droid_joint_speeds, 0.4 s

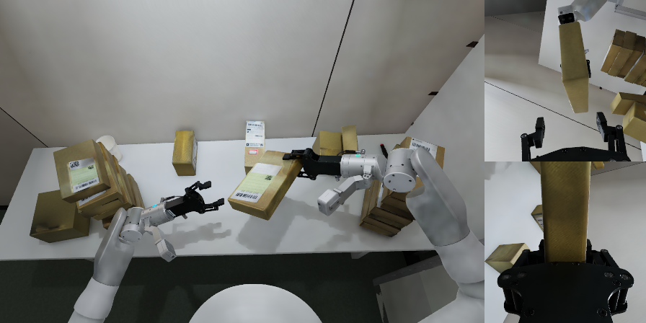R joints 88 61 -67 -96 25 -22 55, 469 -98 386, 30 85 -43, 35 32 88, 40. L joints -13 51 13 -106 -11 -48 -26, 393 112 353, 22 -92 33, -27 -38 -89, 68. Camera 105 -3 1030, 50 5 -87, 2 -100 -4

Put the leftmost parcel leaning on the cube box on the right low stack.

[0.00, 0.00, 0.00, 0.00, 0.00, 0.00, 0.00, 1.00, -0.30, -0.09, 0.26, 0.17, -0.17, -0.06, -0.21, 0.05]
